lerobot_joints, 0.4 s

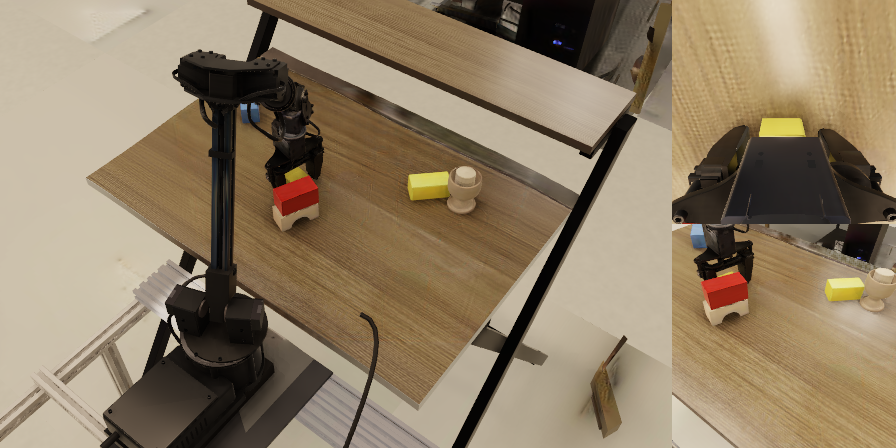R joints 25 23 18 2 46 -52, 304 145 23, 1 0 -100, 97 -26 1, 50. Camera -286 -401 824, 52 41 -75, 61 -79 -1
{"j1.pos": 25.4, "j2.pos": 22.9, "j3.pos": 18.4, "j4.pos": 2.4, "j5.pos": 46.5, "j6.pos": -51.9, "grip.pos": 99}

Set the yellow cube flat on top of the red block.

{"j1.pos": 25.4, "j2.pos": 22.9, "j3.pos": 18.4, "j4.pos": 2.4, "j5.pos": 46.5, "j6.pos": -51.9, "grip.pos": 0}
